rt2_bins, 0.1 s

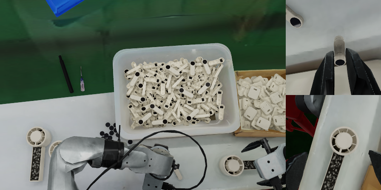R 131 -294 111, -16 53 -83, 96 27 -1, 80. L 193 -60 43, 18 -6 -98, 33 95 0, 12. Camera 149 -11 867, 26 -2 -97, -10 -100 0

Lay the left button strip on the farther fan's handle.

0 128 128 128 128 128 128 3 128 128 132 127 126 122 255
